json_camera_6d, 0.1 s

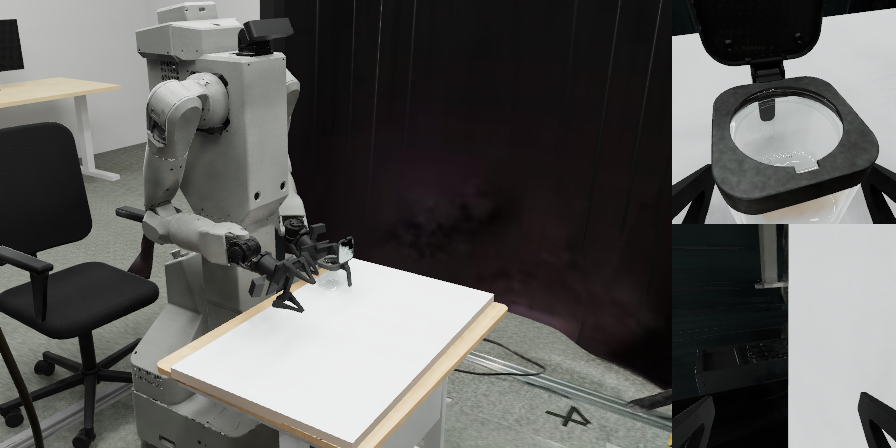R -76 177 1673, 77 52 -38, -30 81 51, 89. L -22 134 2028, 54 53 -65, -82 19 -53, 89. Camera 872, 0 -94 -34
{"right": {"position": [-0.076, 0.177, 1.673], "rotation": [-0.568, 0.274, -0.776, -0.303, 0.807, 0.506], "gripper": 0.089}, "left": {"position": [-0.022, 0.134, 2.028], "rotation": [0.159, -0.825, -0.543, -0.824, 0.192, -0.533], "gripper": 0.089}}

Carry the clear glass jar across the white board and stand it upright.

{"right": {"position": [-0.075, 0.175, 1.673], "rotation": [-0.567, 0.274, -0.777, -0.303, 0.807, 0.506], "gripper": 0.089}, "left": {"position": [-0.010, 0.141, 2.015], "rotation": [0.158, -0.823, -0.545, -0.829, 0.188, -0.526], "gripper": 0.089}}
